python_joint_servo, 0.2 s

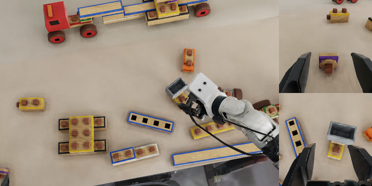R joints -51 -82 41 -17 76 40 15, 317 -128 107, 46 52 -71, 75 -66 0, 47. L joints 34 50 24 22 -57 -22 -54, 172 376 49, 95 -20 -25, -21 -98 0, 55. Camera 70 17 929, 31 -3 -95, -10 -100 0
right.servo_j([-0.888, -1.431, 0.709, -0.293, 1.334, 0.705, 0.254])
right.gripper.move(0.047)
left.servo_j([0.597, 0.876, 0.420, 0.376, -0.999, -0.392, -0.938])
left.gripper.move(0.055)

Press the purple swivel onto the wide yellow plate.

left.servo_j([0.614, 0.869, 0.422, 0.382, -0.995, -0.399, -0.944])
left.gripper.move(0.056)
